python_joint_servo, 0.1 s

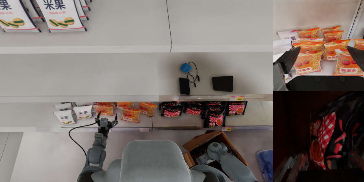R joints -99 26 19 103 -44 1 -56, 142 -440 -46, -6 -7 -100, 91 42 -9, 46. L joints 103 -73 -33 -128 -13 14 0, 416 222 232, 95 -13 -30, -14 -99 -3, 101. Camera 22 37 1323, 45 0 -89, -1 -100 -1
right.servo_j([-1.734, 0.461, 0.331, 1.801, -0.771, 0.026, -0.973])
right.gripper.move(0.046)
left.servo_j([1.790, -1.271, -0.581, -2.230, -0.224, 0.244, 0.005])
left.gripper.move(0.101)

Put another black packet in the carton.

right.servo_j([-1.700, 0.487, 0.302, 1.761, -0.793, 0.043, -0.963])
right.gripper.move(0.065)
